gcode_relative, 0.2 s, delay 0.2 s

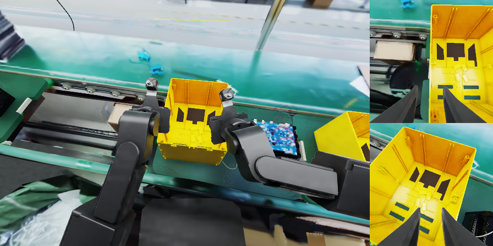R 471 -71 224, 71 20 -68, 26 -97 -1, 29. L 489 111 226, 62 -9 -78, -14 -99 0, 36. Base. Camera 217 27 667, 48 0 -88, -1 -100 -1

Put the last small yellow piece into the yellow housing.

M2
